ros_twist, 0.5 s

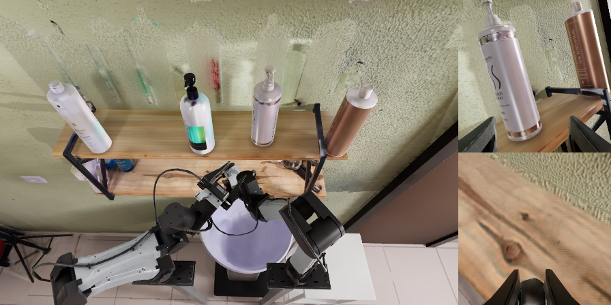R 326 23 76, 65 57 -51, 66 -75 0, 19. L 194 -10 383, 70 -64 32, -59 -77 -25, 53. Camera -144 -17 990, 55 3 -83, 2 -100 -2

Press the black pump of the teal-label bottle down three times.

right_twist: {linear: {x: 0.000, y: 0.000, z: -0.002}, angular: {x: 0.00, y: 0.00, z: 0.00}}
right_gripper: {position: 0.013}
left_twist: {linear: {x: 0.000, y: 0.000, z: 0.000}, angular: {x: 0.00, y: 0.00, z: 0.00}}
left_gripper: {position: 0.054}
